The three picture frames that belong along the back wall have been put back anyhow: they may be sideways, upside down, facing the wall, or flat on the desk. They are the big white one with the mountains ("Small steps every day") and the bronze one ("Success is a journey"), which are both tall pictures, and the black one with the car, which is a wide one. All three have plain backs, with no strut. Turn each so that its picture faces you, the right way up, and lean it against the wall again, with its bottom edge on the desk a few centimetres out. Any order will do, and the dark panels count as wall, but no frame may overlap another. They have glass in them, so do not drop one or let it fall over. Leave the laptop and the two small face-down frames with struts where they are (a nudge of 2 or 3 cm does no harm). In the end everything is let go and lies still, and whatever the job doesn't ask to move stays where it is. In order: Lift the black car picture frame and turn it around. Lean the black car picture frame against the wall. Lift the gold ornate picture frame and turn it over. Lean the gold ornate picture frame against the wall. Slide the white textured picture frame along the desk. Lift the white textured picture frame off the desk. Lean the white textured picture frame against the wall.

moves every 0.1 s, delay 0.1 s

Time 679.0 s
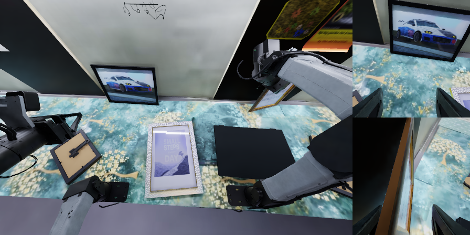C561 R612587341582551526537487408056 L413571289500551586600492505060

R500505497500500502489
R499503493501502502478
R500503491501504502483
R500501488502505502491
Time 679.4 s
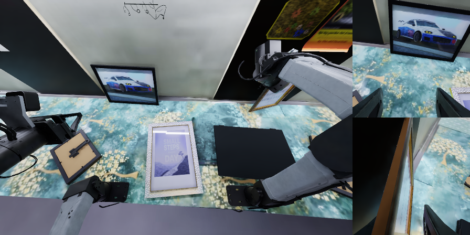C561 R613588341582551525536488407033 L413571289500551586600492505060

R500500489501504502500
R501500487500505501488
R502499486500505501488
R502498487500505500494
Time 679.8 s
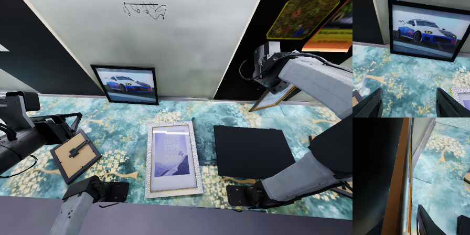C561 R613589339583551523532491406021 L413571289500551586600492505060

R502497490500503500482
R501497492499502500482
R501497493498501500489
R501498493498501500489
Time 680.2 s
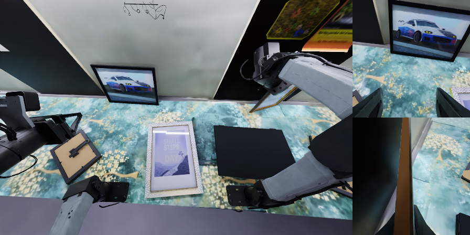C561 R614589338583551521529493405011 L413571289500551586600492505060

R501497493498501500489
R501498493
R501498493
R501498493
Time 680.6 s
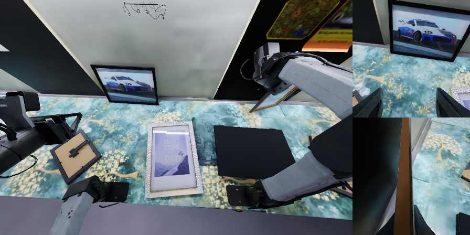C561 R614589338583551521529493404011 L413571289500551586600492505060

R500497493
R501497493
R501497494
R500497494
R500497494
R501497494
R500497495
R500497495
R500497495
R500497495
R500497495
R500497495
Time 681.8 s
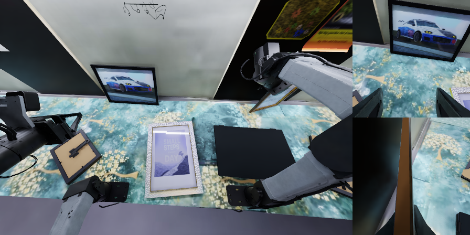C561 R614589338584551521528494404012 L413571289500551586600492505060

R500497496
R500497497
R500497498
R500497498
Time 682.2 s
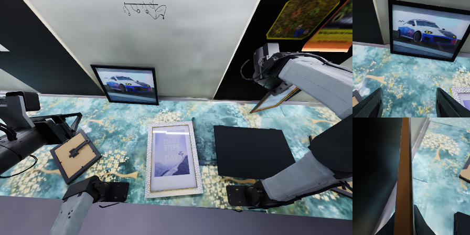C561 R614589337584551520527492404012 L413571289500551586600492505060

R500497499
R500497499
R500497499
R500497499
R500497499
R500497499
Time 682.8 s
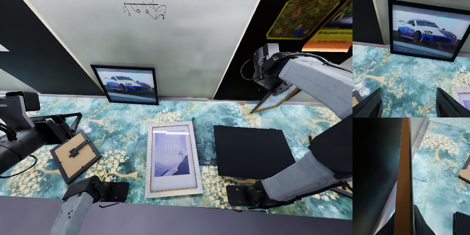C561 R614589337584551520527492404012 L413571289500551586600492505060

R500497499
R500497499
R501490493501500499490
R502483486503500498490
R502472480504501497490
R504462478507502495490
R496456481510501497490
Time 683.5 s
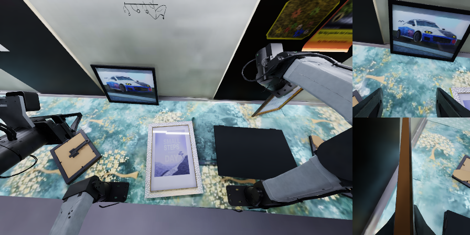C561 R614585331583552519529488405012 L413571289500551586600492505060

R489456481512499499490
R477462482514496503490
R466469485517494506490
R461477488518493508490
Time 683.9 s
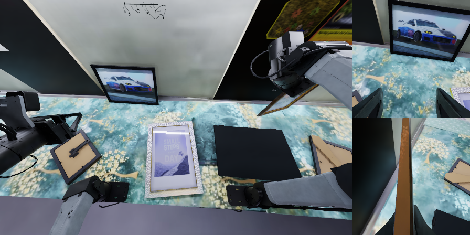C561 R611574324582552523531495405012 L413571289500551586600492505060

R459485489518493511490 L507500500500499497500
R460489489519493513490 L514500500501499493500
R465491491518495512490 L516500500502498492500
R463492491519494514490 L519499499503495488500
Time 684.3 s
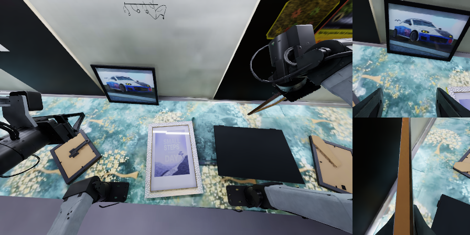C561 R599570318573557537540509409011 L416572289504551586599489503060

R461493491520494515490 L522498499504493484500
R465495494518495514490 L518496500505492485500
R462495494519494515490 L515495500505489482500
R460497495520494517490 L514495500506487480500
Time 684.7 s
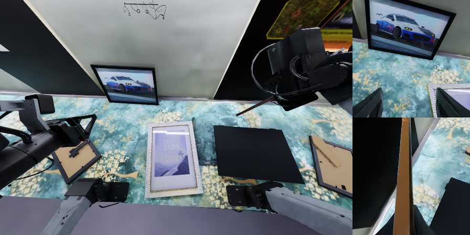C561 R588569312562561549545524414011 L426573288512550586597476500060

R465498498518495515490 L511494501505489482500
R462497500520495518490 L511493501506488480500
R459496502522494520490 L510492503506487478500
R463496504520495518490 L510493502506490481500
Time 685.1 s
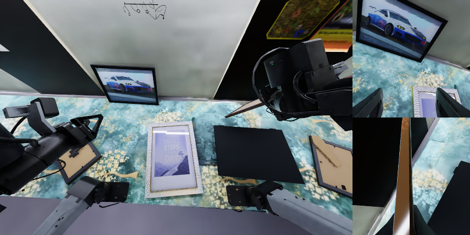C561 R578571306550563559548536420011 L432573287517546587591459504060

R459494505521494520490 L510493502506489480505
R455493507523494522490 L511492503506488478505
R460494509521495520490 L510493502506490481500
R456492509521495522490 L510493503506489479500
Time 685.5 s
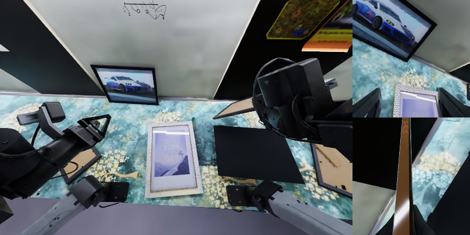C561 R568573302536563569549550428011 L439574286523541588583444505064

R453489510523495524490 L511493503506488477500
R457488510522495521490 L509493503506490480500
R455486509523495523490 L512494502506490478500
R452482509525495525490 L513493503506488476500
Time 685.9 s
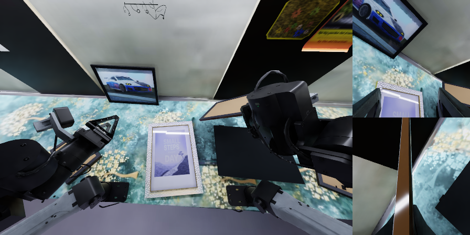C561 R557576300521560577548563439011 L445574286525534591570429507064

R458481510523497523490 L511494502505491480500
R455477509524497525490 L513494501504490478500
R454474509525498527490 L514495501504489476500
R460473508523499525490 L514497500504491480500
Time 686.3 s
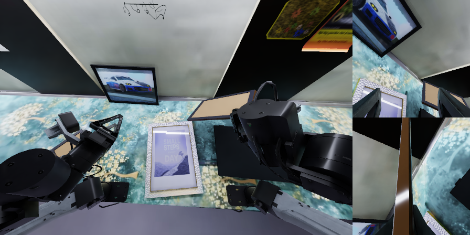C561 R547578298508554584545573449011 L451574285528527592557418507064

R457471505524498528490 L516497498503490479500
R455468503525498530490 L516494497504489476500
R461468503523499528490 L514494497504491480500
R458466500522498530490 L514496495503490479500
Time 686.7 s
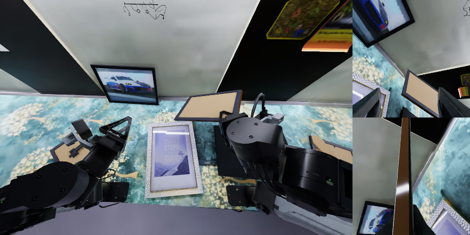C561 R536579296495544590540584462011 L460575283530521593541409507064

R457463498522499533490 L515493493503490476500
R461465498520499531490 L514494492503491479500
R459466495518498532490 L514496490502491479500
R463466495517499531490 L511494489502491479500
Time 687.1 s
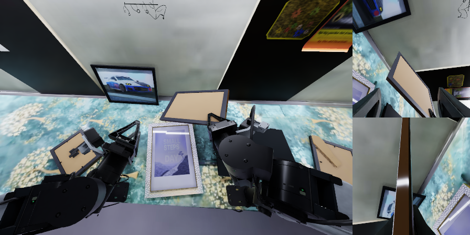C561 R525578294483531594530592475012 L467575280529514595525403507064

R463466493516499531490 L512495488502492480500
R472468495513500528490 L506495492502492484500
R477468496511500526490 L502496494502492486500
R481469496510500524490 L501496494501493488500
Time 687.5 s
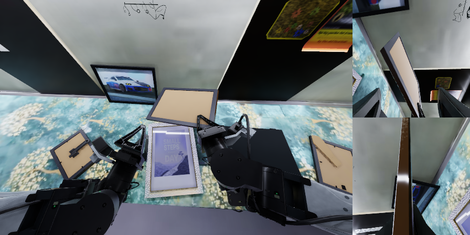C561 R516576291477521595519597484012 L473575277527509596510401507064

R481472495510500522490 L502498493501495490500
R481475495508499521490 L501498494501495492500
R483476495508499520490 L500497495501496492500
R487476496507499519490 L499497497501496494500
